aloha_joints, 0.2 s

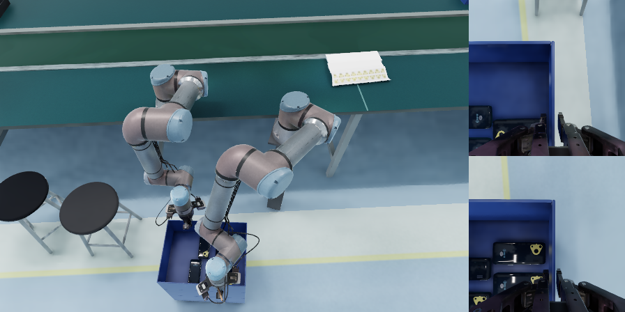R joints 248 -16 80 -154 -89 54, -683 -185 -321, -1 -1 -100, -97 -26 1, 13. L joints -78 -22 114 -182 -89 -91, -442 67 -320, 0 -2 -100, 97 25 -1, 19. Camera -937 -357 1144, 54 19 -82, 30 -95 -2
[-1.354, -0.389, 1.988, -3.171, -1.560, -1.596, 0.22, 4.336, -0.288, 1.404, -2.686, -1.550, 0.947, 0.15]

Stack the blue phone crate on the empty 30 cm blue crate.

[-1.354, -0.411, 2.001, -3.161, -1.560, -1.596, 0.69, 4.335, -0.307, 1.422, -2.678, -1.553, 0.945, 0.63]
